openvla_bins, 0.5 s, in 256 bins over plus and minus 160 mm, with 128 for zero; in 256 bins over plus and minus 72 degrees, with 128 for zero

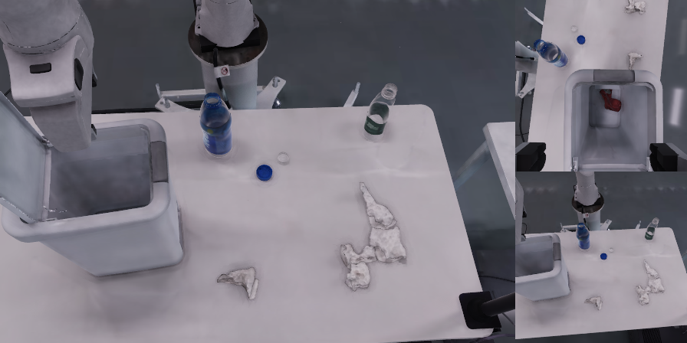R -232 -92 601, 0 46 89, 16 88 -45, 76. Camera 968, 2 -45 -89

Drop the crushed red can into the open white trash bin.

128 128 128 128 128 128 255
